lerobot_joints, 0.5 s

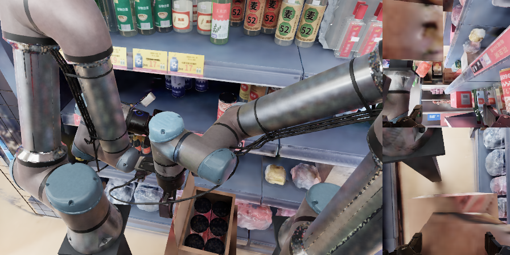R joints 149 -93 137 -134 -90 159, 71 79 -295, 0 -1 -100, 99 -15 1, 87. L joints 64 -69 159 -229 -148 37, 250 75 -193, -1 -94 -34, 100 -1 0, 88. Camera -328 -6 373, 74 6 -67, 8 -100 0
{"right_j1.pos": 149.4, "right_j2.pos": -92.7, "right_j3.pos": 136.7, "right_j4.pos": -134.5, "right_j5.pos": -90.3, "right_j6.pos": 158.8, "right_grip.pos": 100, "left_j1.pos": 64.0, "left_j2.pos": -69.1, "left_j3.pos": 159.1, "left_j4.pos": -229.0, "left_j5.pos": -147.8, "left_j6.pos": 37.1, "left_grip.pos": 100}

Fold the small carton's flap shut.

{"right_j1.pos": 147.3, "right_j2.pos": -94.8, "right_j3.pos": 142.9, "right_j4.pos": -138.4, "right_j5.pos": -90.2, "right_j6.pos": 156.8, "right_grip.pos": 100, "left_j1.pos": 64.0, "left_j2.pos": -69.1, "left_j3.pos": 159.1, "left_j4.pos": -229.0, "left_j5.pos": -147.8, "left_j6.pos": 37.1, "left_grip.pos": 100}
